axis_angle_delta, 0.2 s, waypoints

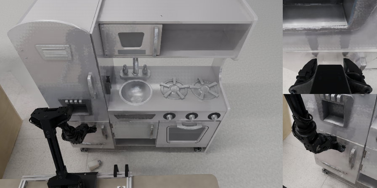R 306 2 -111, 76 -4 -65, -6 -100 0, 56. Camera -205 -245 728, 65 -2 -76, -2 -100 0

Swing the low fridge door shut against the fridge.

position: 0.3 0.0 -0.3; rotation: -0.22 -0.04 0.97 1.5
